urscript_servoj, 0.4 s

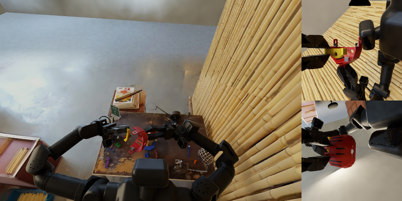R joints -66 -53 71 -107 -25 -57 20, 286 32 540, -31 90 30, 43 -15 89, 29. L joints 50 100 53 -118 -49 -21 77, 293 135 564, -29 -78 55, 68 -57 -46, 16. Camera -99 -3 1261, 66 1 -75, 5 -100 2
servoj([-1.1556, -0.9190, 1.2354, -1.8701, -0.4345, -1.0009, 0.3433]) # right
rq_move(188) # right
servoj([0.8720, 1.7466, 0.9181, -2.0511, -0.8547, -0.3751, 1.3382]) # left
rq_move(218) # left

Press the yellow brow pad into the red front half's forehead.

rq_move(255) # right
servoj([0.8580, 1.7547, 0.9347, -2.0539, -0.8428, -0.3591, 1.3443]) # left
rq_move(255) # left
